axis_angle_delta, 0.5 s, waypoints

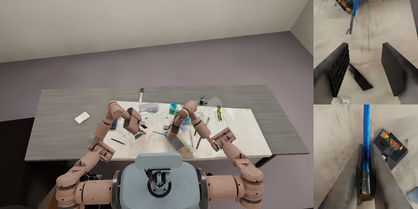R 430 -77 69, 6 24 -97, 95 -32 -2, 5. L 444 90 126, -7 -50 -86, -99 15 0, 39. Camera -172 2 1315, 57 0 -82, -3 -100 -2

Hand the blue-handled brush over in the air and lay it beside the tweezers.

right position: 0.2 9.4 0.3; rotation: 0.01 -0.04 1.00 10.1; gripper: 0.0
left position: 0.1 0.2 0.0; rotation: 0.51 -0.75 -0.43 0.2; gripper: 4.0
